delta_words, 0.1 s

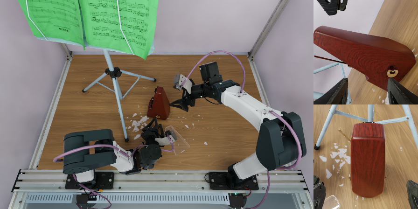R 75 669 434, -82 55 18, 21 0 98, 88. L 2 740 333, 22 11 97, 44 88 -20, 44. Camera 847, 0 86 50, 100 0 0

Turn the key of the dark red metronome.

done
